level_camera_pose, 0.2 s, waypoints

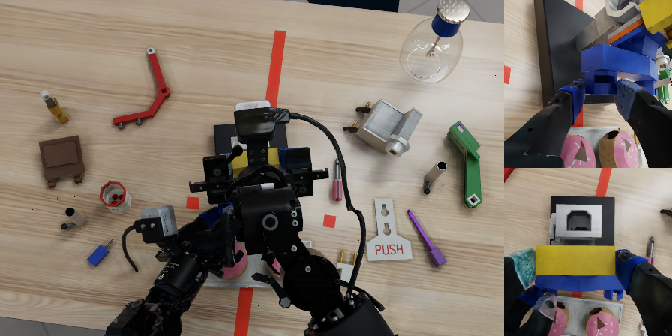R 4 738 265, -6 79 61, 99 0 10, 62. L -39 814 212, 45 32 83, 72 -69 -12, 26. Camera 895, 0 95 32, 100 0 0
R501684316494579561599500510062 L490704303545532583572431488026

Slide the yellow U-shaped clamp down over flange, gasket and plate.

R501686317494579561600500509048 L490703303545532583572431487012
